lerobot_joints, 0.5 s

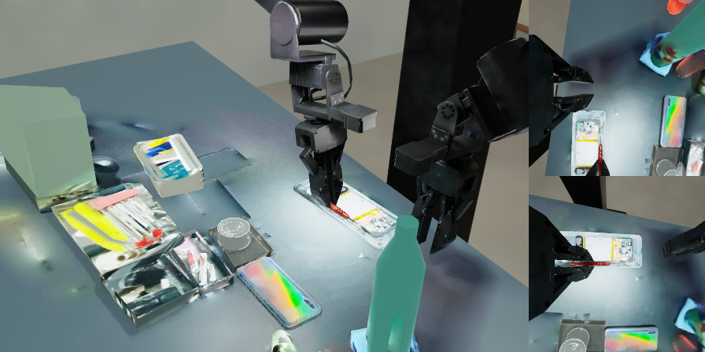R joints -34 -8 98 -90 -16 65 12, 144 88 26, -3 20 -98, 99 13 0, 10. L joints 37 57 -26 -113 78 19 41, 84 300 44, 13 2 -99, 14 -99 0, 27. Camera 769 901 733, -43 -72 -54, -86 51 1
{"right_j1.pos": -33.6, "right_j2.pos": -8.3, "right_j3.pos": 98.0, "right_j4.pos": -89.8, "right_j5.pos": -16.1, "right_j6.pos": 65.2, "right_j7.pos": 11.8, "right_grip.pos": 10, "left_j1.pos": 37.4, "left_j2.pos": 56.9, "left_j3.pos": -26.2, "left_j4.pos": -113.2, "left_j5.pos": 78.0, "left_j6.pos": 19.2, "left_j7.pos": 41.4, "left_grip.pos": 26}

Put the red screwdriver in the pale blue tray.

{"right_j1.pos": -33.2, "right_j2.pos": -10.4, "right_j3.pos": 97.8, "right_j4.pos": -93.8, "right_j5.pos": -16.0, "right_j6.pos": 66.3, "right_j7.pos": 10.1, "right_grip.pos": 25, "left_j1.pos": 36.3, "left_j2.pos": 55.1, "left_j3.pos": -27.3, "left_j4.pos": -113.3, "left_j5.pos": 76.8, "left_j6.pos": 19.6, "left_j7.pos": 42.6, "left_grip.pos": 15}
